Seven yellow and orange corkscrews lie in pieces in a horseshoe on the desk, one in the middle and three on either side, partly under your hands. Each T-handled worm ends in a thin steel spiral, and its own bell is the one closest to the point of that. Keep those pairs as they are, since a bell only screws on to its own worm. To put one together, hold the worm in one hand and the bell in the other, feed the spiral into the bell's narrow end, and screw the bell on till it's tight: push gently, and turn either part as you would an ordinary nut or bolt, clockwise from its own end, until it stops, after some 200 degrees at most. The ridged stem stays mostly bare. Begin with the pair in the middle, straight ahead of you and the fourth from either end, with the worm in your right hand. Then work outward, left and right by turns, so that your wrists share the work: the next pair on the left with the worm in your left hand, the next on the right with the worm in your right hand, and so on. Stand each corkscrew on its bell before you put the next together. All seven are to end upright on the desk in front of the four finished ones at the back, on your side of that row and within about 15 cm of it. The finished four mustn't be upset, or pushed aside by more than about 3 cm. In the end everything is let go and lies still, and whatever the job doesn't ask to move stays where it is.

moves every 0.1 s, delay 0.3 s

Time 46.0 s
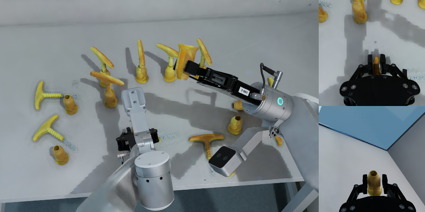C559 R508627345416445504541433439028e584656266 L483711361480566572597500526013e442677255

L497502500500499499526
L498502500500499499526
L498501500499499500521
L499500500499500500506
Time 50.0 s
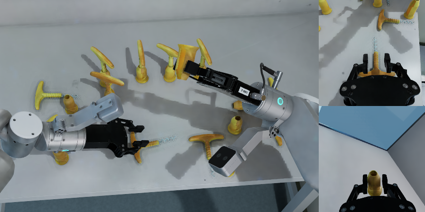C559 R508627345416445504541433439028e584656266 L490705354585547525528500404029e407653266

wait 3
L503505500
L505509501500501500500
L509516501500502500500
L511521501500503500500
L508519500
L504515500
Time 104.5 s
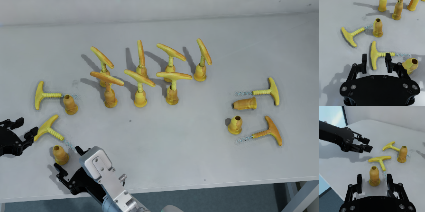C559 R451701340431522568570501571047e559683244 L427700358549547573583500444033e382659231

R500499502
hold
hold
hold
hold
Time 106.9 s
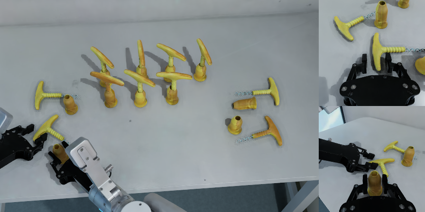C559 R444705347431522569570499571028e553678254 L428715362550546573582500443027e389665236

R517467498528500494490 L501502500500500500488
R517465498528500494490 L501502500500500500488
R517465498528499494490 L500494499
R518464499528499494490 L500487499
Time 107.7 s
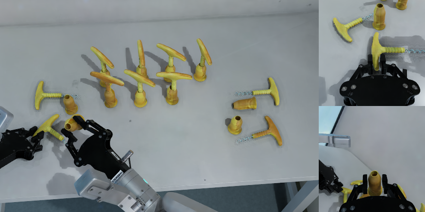C559 R457675347431481569565443549028e568673257 L429712361549547573583500444013e388665235

R519467500528500493490 L515497487500473499490
R519466500528500493490 L517496488500473498490
R518466500528500494490 L517496489500473498490
R519465500528500494490 L517495489500473498490
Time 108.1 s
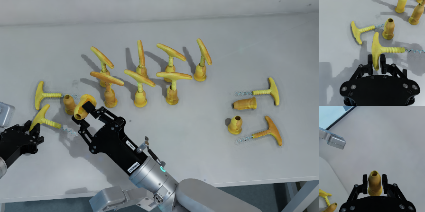C559 R464661346428460557559422520028e573668261 L429704360524547585596502472013e390669228

R519466501528500494490 L517495490501473498490
R519465501528500494490 L517495491501472497490
R518467501527500493490 L517501491500474497490
R511480502515501496490e501489507 L514502497500487498490e535507508
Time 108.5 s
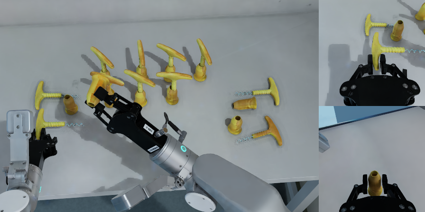C559 R472646345424447536552416485028e576661266 L432703355486547587599502515013e407682226

R511480501515501497490 L511505497500487499490
R511478498519499496490 L503517497501488500490
R513474502520500496490 L510530500501497498490
R507482500514500497490 L501527499
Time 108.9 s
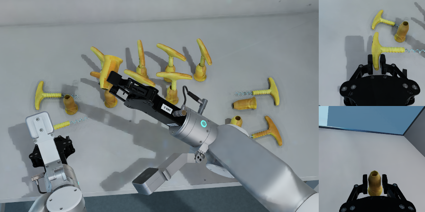C559 R478636345420444519545421458027e578654271 L436703352460547579590501544013e427688229

R505488500509500498490 L500518499
R502494500504500499490 L499508500
R500497501 L499503500
L499500501500500500520
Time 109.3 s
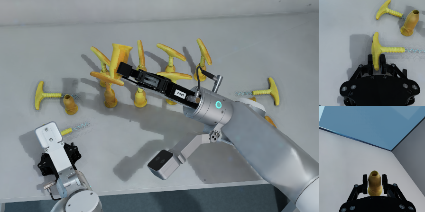C559 R482628345417445505542431441027e577648274 L438712352456547576586500550013e431689230

L500500501500500500520
L500499501500500500516
hold
hold
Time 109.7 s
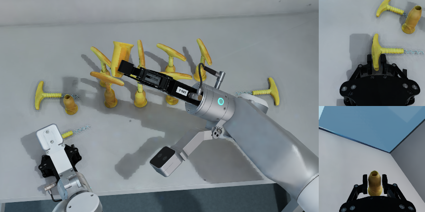C559 R483627345416445504541432439027e577647275 L438714352456547576586500550022e431689229

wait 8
L501493498
L502485496
L503479497500506500500
L503478497500511500500
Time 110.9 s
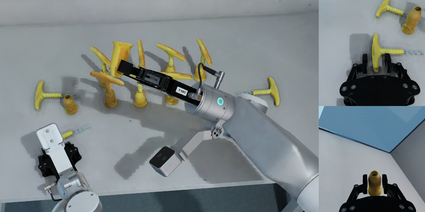C559 R483627345417445504542432440027e577647275 L438713352456547576586500550031e431689229

L498486501501519500500
L498496504501526500500
L492500504500528502500
L493500504500528503500
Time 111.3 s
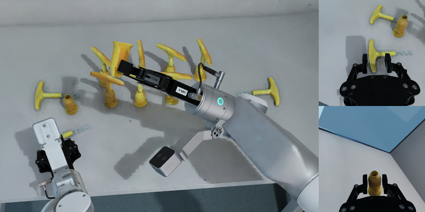C559 R483627345417445504542432440027e577647275 L441705351467547582592499538031e425688228

L492500505500528503500e448472497
L493500506501528502500
L491499506501528502500
L491501506500528503500
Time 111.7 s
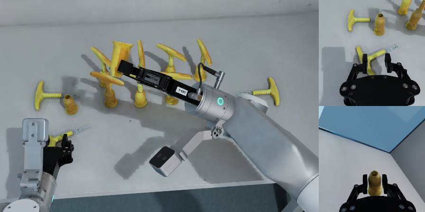C559 R483627345417445504542432440027e577647275 L442705353504547588600498496031e404680224

L491500507500528503500
L492500508501528502500
L492500508501527502500
L492500508500526502500
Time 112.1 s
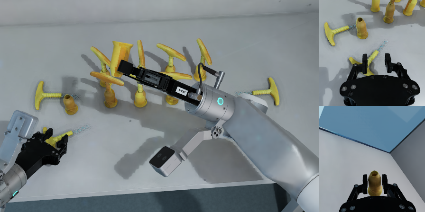C559 R483627345417445504542432440027e577647275 L443705355542547578589498454031e389668228

L495499509500523501500
L498498509501519500500
L499499506501513500500
L499500505500509501500
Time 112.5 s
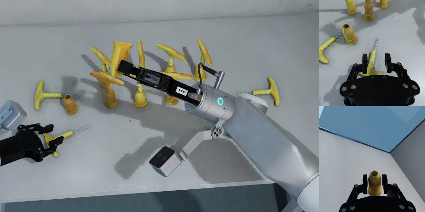C559 R483627345417445504542432440027e577647275 L441705357571547552559500419031e389660243

L500501502500505501500
L500500502
hold
hold
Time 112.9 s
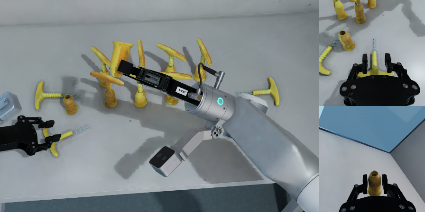C559 R483627345417445504542432440027e577647275 L441704358578547542547500412031e394657252

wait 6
R493501500 L503504501
R487501500 L505509503
R478501499 L508515505
R473501500 L509519506500501500500
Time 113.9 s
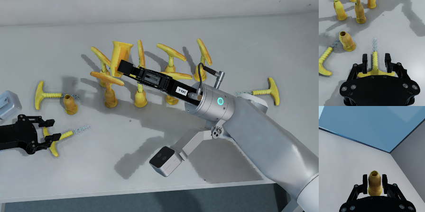C559 R482627345417445504542432439027e576647275 L441705358578547541546500411031e395657254

R476501499 L507517504
R483502500 L505513503
R492503501 L501510502
R497502500 L501508500
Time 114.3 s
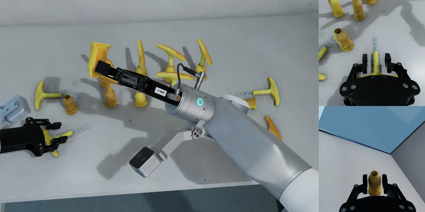C559 R473626344417445504542432439027e571648276 L443711360578547540545501411031e399658257

L500503500499500499469
L500501500499500499469
L500500501500499500481
L500500500500499500491
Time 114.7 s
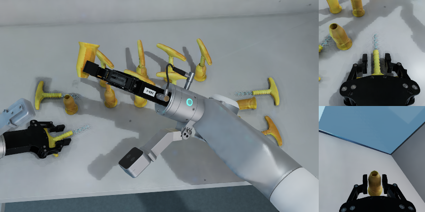C559 R470626344417445504542432440027e568648277 L444715360579547540545500411025e402659259

L499500500500500500491
L498500500500500500491
hold
hold
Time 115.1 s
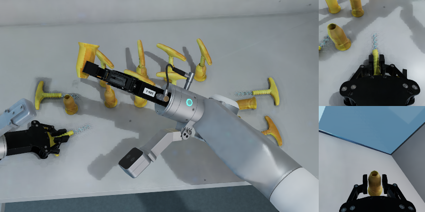C559 R470627344417445504542432440027e568648277 L444715360579547540545500411010e402659259

hold
hold
L499492500
L499484500
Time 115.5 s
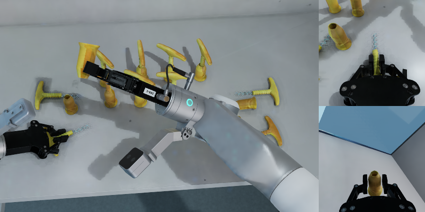C559 R470627344417445504542432440027e569648277 L444715360579547540545500411010e402659259

Re497506498 L501469497499500497491
Re497506498 L504460493497500494491
L510452479493502486491e477492485
L516447468489503479491e478495481
L515453464486504477491
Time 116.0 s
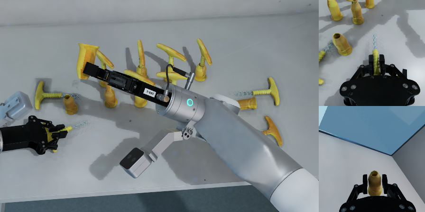C559 R470627344416446504541432439027e568649276 L445707359580545539545496411010e398658256

L516453465486504475491
L514460471486504475491
L512466475486504474491
L510472479485504474491
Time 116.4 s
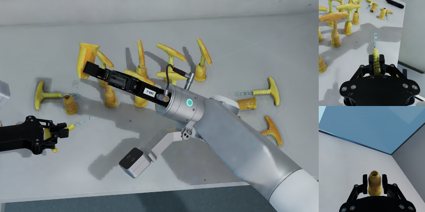C559 R470627344417445504542432439027e568649276 L453683346594520528534464413010e391658249

L510476481485504474491e503510492
L509478484486503474491e504511492
L509483484485504474491
L508483486485505474491
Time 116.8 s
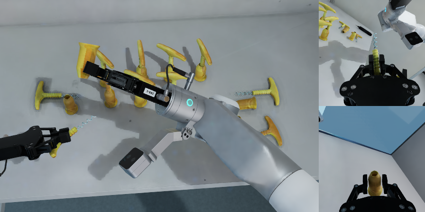C559 R470627344417445504542432439027e568649276 L457670338597492523514440421010e391661244

Re497505498 L508482487485504474491
Re497505498 L507480487485503473491
R501499501 L508483485485504473491
L508483485486504474491
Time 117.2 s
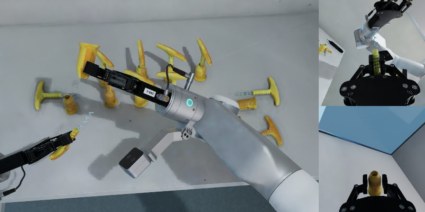C559 R470627344416446504541432439027e568650276 L460660331587457524479424439010e395668239

L507482486485504474491
L506482486485504474491
L507483486486504474491e524523471
L507484490488503478491e524520475
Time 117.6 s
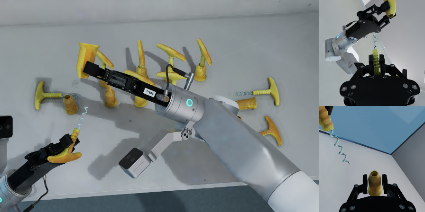C559 R470627344417445504542432440027e568650276 L462653327570435530451426455010e399675232

L505483495490502480491
L503485504494501489491
L504487510498500496491
L501491508
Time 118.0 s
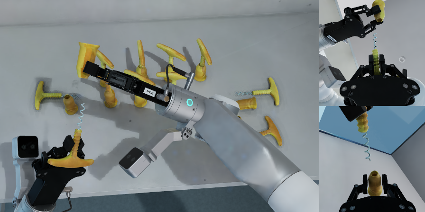C559 R470627344417445504542432439027e568651276 L465646323547422542425440471010e407683223

L500495503
L499499502
L499499501
hold
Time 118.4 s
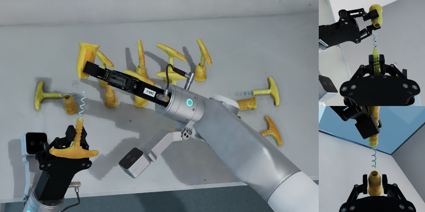C559 R470627344417445504542432439027e568651276 L466642325542421544421444474010e410684223

hold
L499498502
L500496504
L500494505500501500491
L499494505
L499496503
L499497503
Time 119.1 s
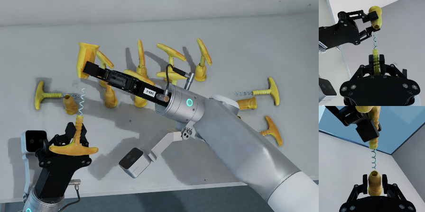C559 R470627344417445504542432439027e568651276 L466641326542421544421444474010e410684224

L500496505
L500496504e506503501
L500496504e508503501
L501497505
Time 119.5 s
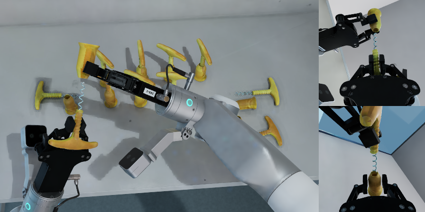C559 R470627344417445504542432439027e568651276 L466639328542421544421444475010e410684225

L501497505
L501496505
L501496505
L501496505
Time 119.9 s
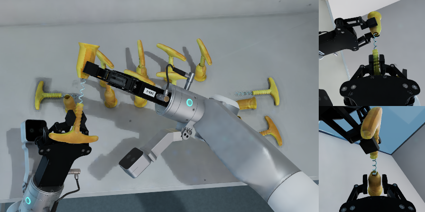C559 R470627344417445504542432439027e568651276 L466638330542421544421444475010e412684226

L501497505e508503503
L502497506e510503503
L501497505
L501496505
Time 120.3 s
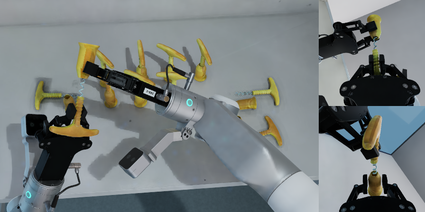C559 R470627344417445504542432439027e568651276 L467636332542421544421444475010e413684228

L501495505
L501496504
L501497505
L501496506e510502503
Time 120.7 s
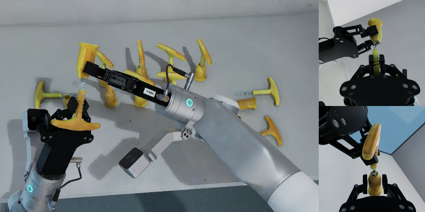C559 R470627344417445504542432439027e568651276 L467635334542421544421444475010e415685229

L501496504e510503502
L500497503
L500498503
L500497504
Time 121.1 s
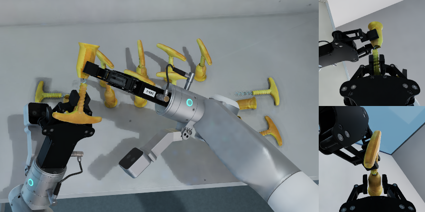C559 R470627344417445504542432440027e568651276 L468633336543421544421444475010e417685231

L500497504
L501497504
L500497505e509502503
L500500500
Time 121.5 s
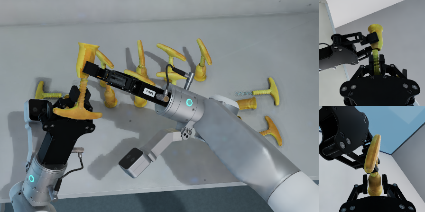C559 R470627344417445504542432439027e568651276 L468632337542421544421444475010e419685232

R498501498 L500500500500500500491
R498501498
hold
R499501498
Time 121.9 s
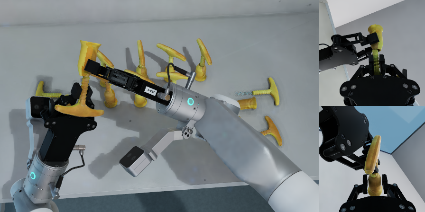C559 R470627345417445505541432439027e568651276 L469632338543421544421444475010e420686232

R499501498
R499501498 L500499500501495506491
R499501498 L500500500503491513491
R498501498 L499500498504489515491
R498501498 L499501498503489515491
L499500498503489514491
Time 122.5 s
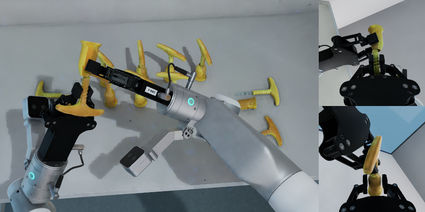C559 R471627345417445505541432439027e568651276 L469632338547424545428437469010e419686231

L499500499503490515491
L500500499503490515491
L500500499503489515491
L500500498503489515491
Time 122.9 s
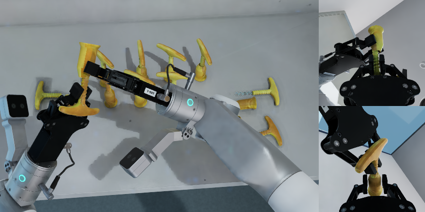C559 R470627345417445504541432439027e568651276 L468632338554432550447427457010e414685228

L500501498504489515491
L500501498504490514491
L500500498503490514491
L500500499503489515491
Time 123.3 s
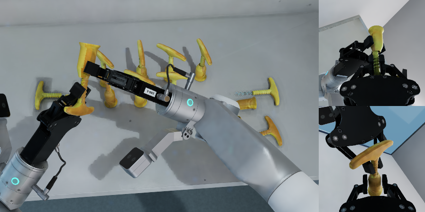C559 R470627345417445504542432440027e568651276 L468632338559443557475420446010e409683225

L500499499503489515491
L500499499503490515491
L500500498503490515491
L500500498503489515491e495498493
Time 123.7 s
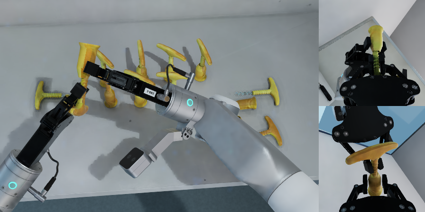C559 R470627345417445504542432439027e568651276 L468632338561452563498419441010e406682222

L500500498504489514491e496499493
L500499498504490514491
L501499499503490515491
L501499499503489515491
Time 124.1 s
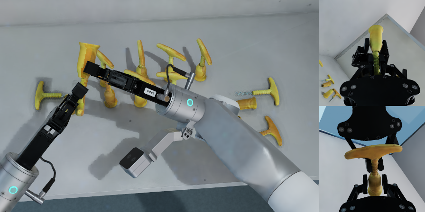C559 R470627345417445504542432439027e568651276 L468632338560463571525424439010e402681220

L501500498503489514491
L500500500500500500491
L500500500500500500491
L500501501501497504491
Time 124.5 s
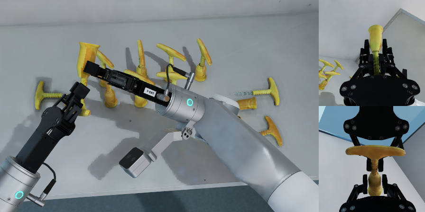C559 R470627345417445504542432440027e568651276 L468632338554473580553437443010e400679218

L500500499
hold
L500500500501496505491
L500499500502492511491
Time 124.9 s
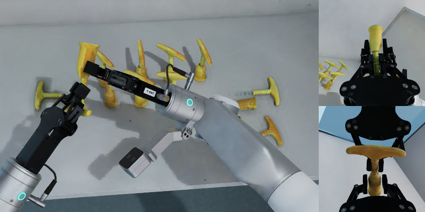C559 R470627345417445505541432439027e568651276 L468632338554473580553437443010e399679218

L500499500503491513491
L500500499503491513491
L500500499503490513491
L500500500500500500491
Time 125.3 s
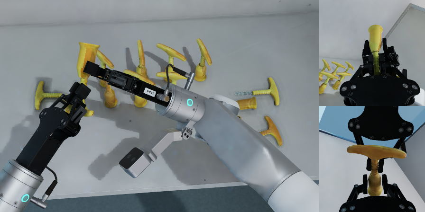C559 R470627345417445504541432439027e568651276 L468632338550477583563444446010e398678219

L500500500500500500491
L498501500501497503491
hold
hold
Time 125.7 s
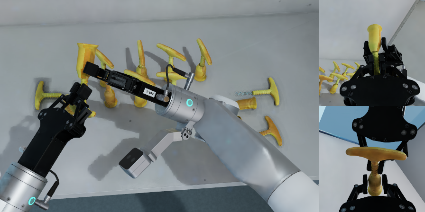C559 R470627344417445504542432440027e568651276 L468632338547480586572451450009e397677219

hold
L500500500500500501519
L500500500500500500519
L500500500500500500516
hold
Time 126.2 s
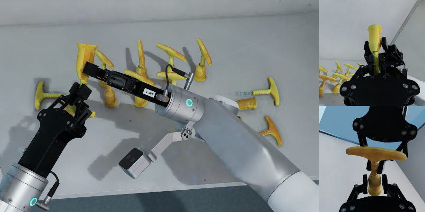C559 R470627344416445504542432440027e568651276 L468632338545480587573453451010e397677219

hold
hold
hold
hold
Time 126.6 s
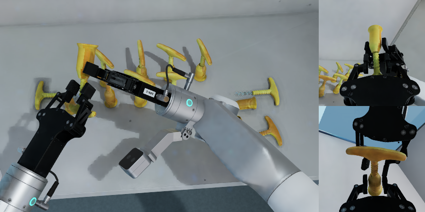C559 R470627344417445504542432440027e568651276 L468632338545480587574453451027e397678219

hold
L493492497504498498500
L485484493507495495500
L482481492508494494500
L483481492508495494500
R505502501498501502490 L488497497503497500520
R509505501495501504490 L493513502497498505520
R517513500490503508490 L492530508493497512513
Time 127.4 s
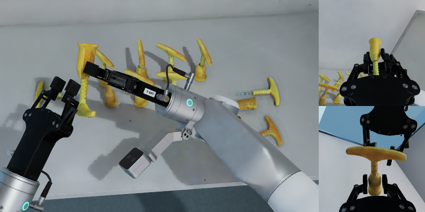C559 R470627344417445504542432440027e568651275 L462625336538469587574453451027e398678216

R522516500487504511490 L489540511491496516500
R530524500482505514490 L485553514488496520500
R535525500479506517490 L483561516486495524500
R538529499477506518490 L482565516485495525500
